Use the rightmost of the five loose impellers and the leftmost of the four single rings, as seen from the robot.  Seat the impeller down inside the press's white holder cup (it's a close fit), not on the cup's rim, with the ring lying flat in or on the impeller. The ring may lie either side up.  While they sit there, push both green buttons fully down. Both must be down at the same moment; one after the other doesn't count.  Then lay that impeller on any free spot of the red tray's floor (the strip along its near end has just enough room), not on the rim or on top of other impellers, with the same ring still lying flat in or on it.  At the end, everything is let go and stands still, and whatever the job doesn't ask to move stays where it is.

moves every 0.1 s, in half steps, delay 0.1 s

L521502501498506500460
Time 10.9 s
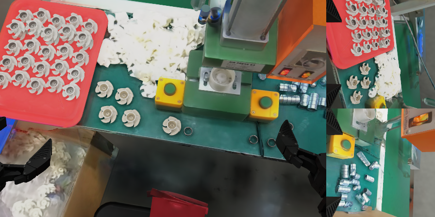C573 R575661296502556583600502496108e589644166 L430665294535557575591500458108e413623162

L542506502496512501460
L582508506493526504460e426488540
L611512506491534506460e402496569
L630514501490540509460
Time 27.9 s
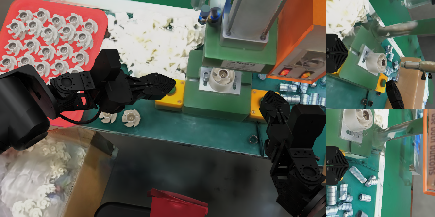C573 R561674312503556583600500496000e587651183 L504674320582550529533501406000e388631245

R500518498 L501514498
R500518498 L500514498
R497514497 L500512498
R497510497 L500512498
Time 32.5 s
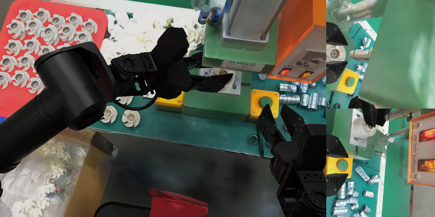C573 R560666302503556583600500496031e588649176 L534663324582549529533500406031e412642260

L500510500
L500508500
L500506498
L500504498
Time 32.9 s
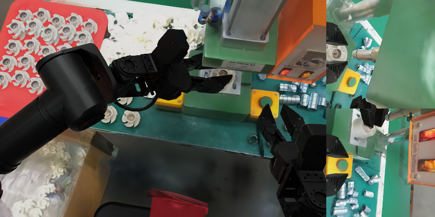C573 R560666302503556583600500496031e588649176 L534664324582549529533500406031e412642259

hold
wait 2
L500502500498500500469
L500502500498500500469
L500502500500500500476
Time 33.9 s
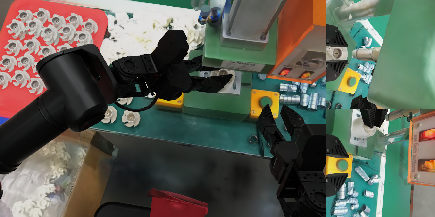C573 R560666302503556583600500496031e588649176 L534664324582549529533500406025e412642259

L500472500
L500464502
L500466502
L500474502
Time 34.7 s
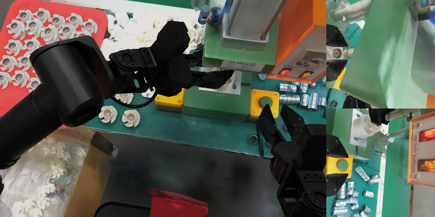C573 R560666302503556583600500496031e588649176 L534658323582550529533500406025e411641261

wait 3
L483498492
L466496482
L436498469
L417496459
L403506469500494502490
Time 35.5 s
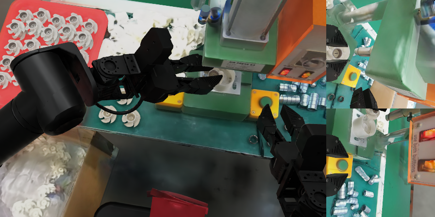C573 R560666302503556583600500496031e588649176 L525657319582549529533500406025e403638255

L400512480500490500490
L386520490500486500490e420456413
L375526495499482502490e422444406
L369528497499482502490
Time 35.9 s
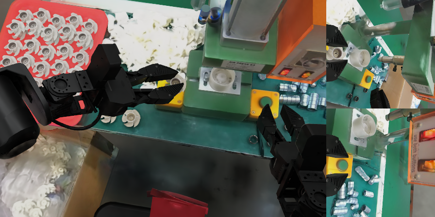C573 R560666302503556583600500496031e588649176 L503658316580549535541500409025e386630240

L367528497499482502490
L364532494498482500490
L363534496498482500490
L361534499497480503490
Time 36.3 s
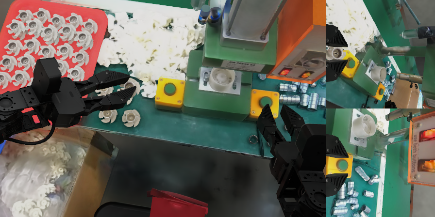C573 R560666302503556583600500496031e588649176 L477663315575549545551500414025e376619221

L362528501499478502490
L364526500500480500490e521506412
L366528500498480500490
L381524502499482502490
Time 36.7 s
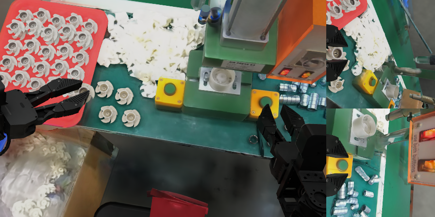C573 R560666302503556583600500496031e588649176 L450668315568549554562500422025e378619202

L397520500500486502490
L423532499500488500490
L440548499500490500490
L470546497
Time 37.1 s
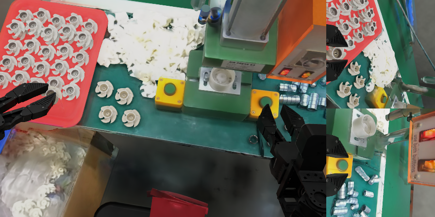C573 R560666302503556583600500496031e588649176 L432673315563550560569500428025e381619195

L489538499
L500518500
L500508500
hold
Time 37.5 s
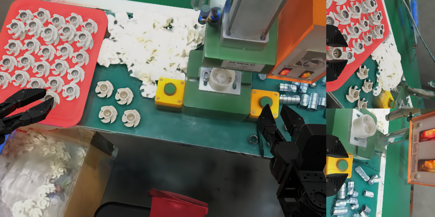C573 R560666302503556583600500496031e588649176 L429679315562550561570500429025e382621195

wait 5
L500508498
L499516496
L497522497
L498524499
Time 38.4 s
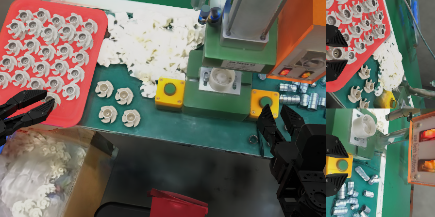C573 R560666302503556583600500496031e588649176 L429681314562550561570500429025e382622196

L500520498
L501516498
L502512500
L500510500
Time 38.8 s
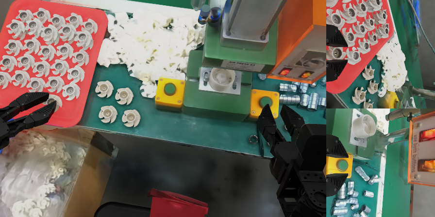C573 R560666302503556583600500496031e588649176 L429685314562550561570500429025e383623196

L500504500
hold
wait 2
L500500500500500500514
L500500500500500500510
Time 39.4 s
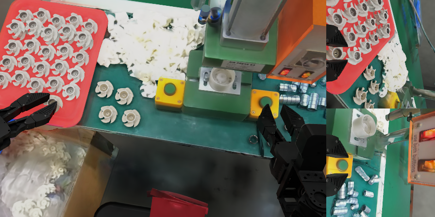C573 R560666302503556583600500496031e588649176 L429686314562550561570500429026e383623197

L500500500500500500508
hold
hold
hold
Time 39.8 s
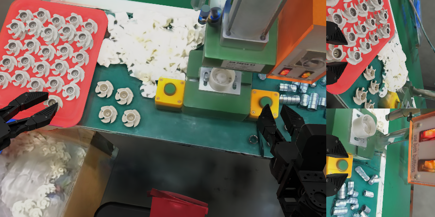C573 R560666302503556583600500496031e588649176 L429686314562550561570500429034e383623196

hold
L500484500
L500470500
L491458490
L483456482
L472458472
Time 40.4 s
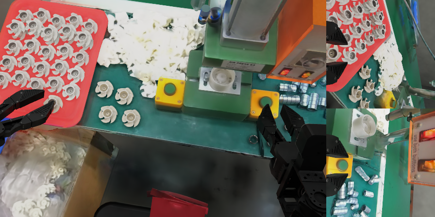C573 R560666302503556583600500496031e588649176 L428680313562549561570500429034e382621194

L467460467
L473474474
L481482482
L493490489
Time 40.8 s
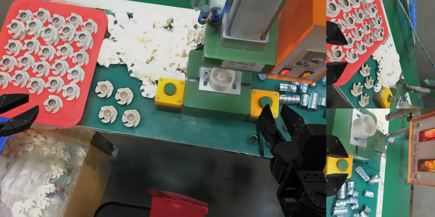C573 R560666302503556583600500496031e588649176 L422673308562550561570500429034e383617188

L499494496
hold
hold
hold
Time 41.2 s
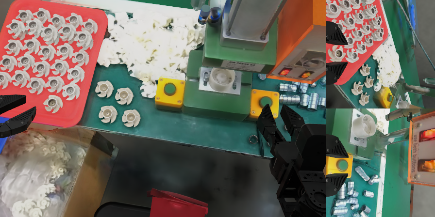C573 R560666302503556583600500496031e588649176 L422672307562550561570500429034e383616187

hold
hold
hold
hold
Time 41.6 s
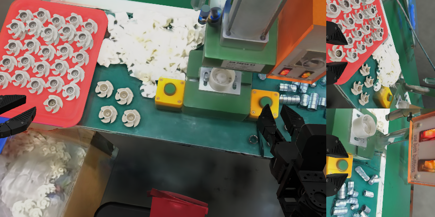C573 R560666302503556583600500496031e588649176 L422672307562550561570500429034e383616187

hold
hold
hold
hold
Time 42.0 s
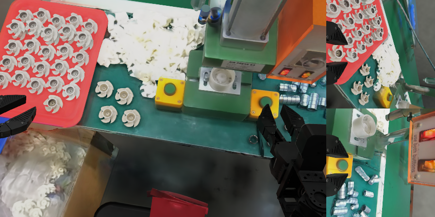C573 R560666302503556583600500496031e588649176 L422672307562550561570500429034e383616187

hold
hold
hold
hold
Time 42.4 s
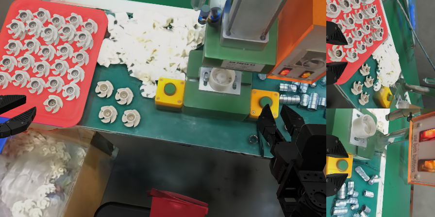C573 R560666302503556583600500496031e588649176 L422672307562550561570500429034e383616187

done
